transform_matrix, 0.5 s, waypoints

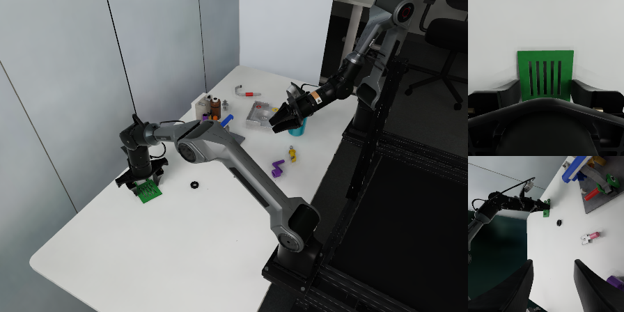R 220 -43 177, 59 68 -44, -7 -49 -87, 45. L 513 262 18, 8 -3 -100, 39 92 1, 65. Camera -106 758 851, 37 -63 -69, -86 -51 0
right matrix: 0.808 -0.067 0.586 0.220 -0.537 -0.494 0.684 -0.043 0.244 -0.867 -0.435 0.177; gripper: 0.045
left matrix: -0.915 0.395 0.079 0.513 0.394 0.919 -0.026 0.262 -0.083 0.008 -0.997 0.018; gripper: 0.065

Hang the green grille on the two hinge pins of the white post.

right matrix: 0.808 -0.067 0.586 0.228 -0.537 -0.494 0.684 -0.012 0.243 -0.867 -0.435 0.180; gripper: 0.035
left matrix: -0.917 0.394 0.068 0.508 0.393 0.919 -0.031 0.256 -0.075 -0.002 -0.997 0.049; gripper: 0.024
